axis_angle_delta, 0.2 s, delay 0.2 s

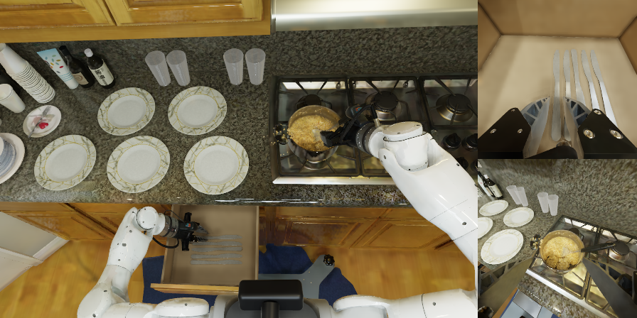R 528 -216 310, 65 28 -70, 39 -92 0, 84. L 333 245 -167, 0 -61 -79, -100 0 0, 23. Camera 0 6 1144, 46 7 -88, 0 -100 -8

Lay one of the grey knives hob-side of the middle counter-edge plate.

right position: 0.0 0.0 0.0
left position: 0.0 0.1 -1.5; rotation: -0.34 0.73 0.59 0.2; gripper: 2.2
